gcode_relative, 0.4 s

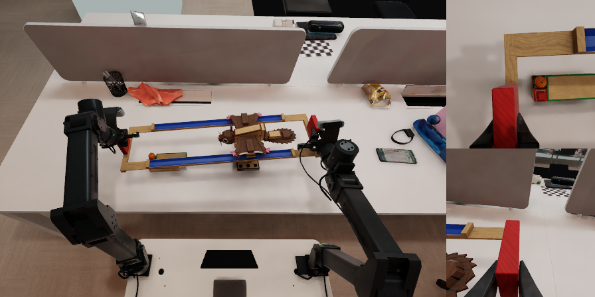R 407 -302 248, 97 6 -23, 7 -100 5, 16. L 374 384 210, 43 -2 -90, 7 -100 6, 16. Camera -93 41 915, 53 -2 -85, 0 -100 2

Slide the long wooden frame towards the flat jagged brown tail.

T1 G91 G1 X0.3 Y1.0 Z3.0 A-0.8 B-0.1 C0.1 S0.0
T2 G91 G1 X-0.6 Y0.4 Z-5.3 A-0.8 B0.2 C-0.3 S0.0
